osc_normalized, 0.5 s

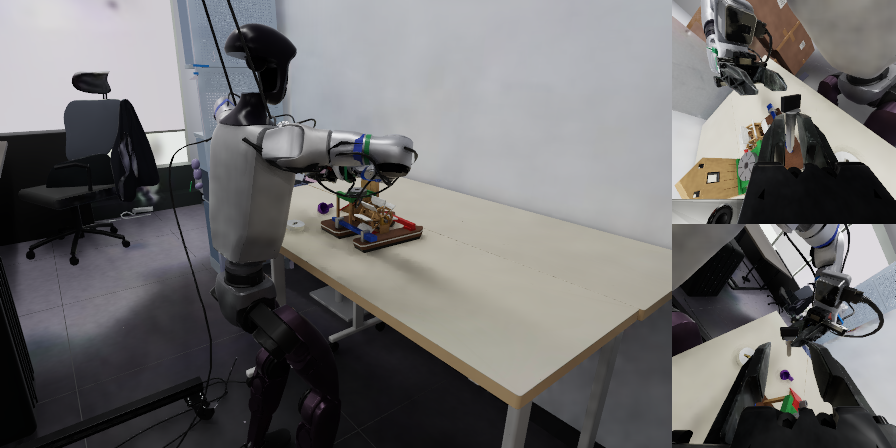R 172 48 200, -24 96 -17, 58 28 77, 39. L 177 100 185, -20 -88 -44, -71 44 -55, 12. Camera -405 -848 424, 55 76 -33, 81 -59 0

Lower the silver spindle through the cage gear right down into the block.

[-0.001, -0.003, 0.003, 0.000, 0.000, 0.000, 0.06, -0.001, -0.003, -0.002, -0.012, 0.015, 0.012, 1.00]
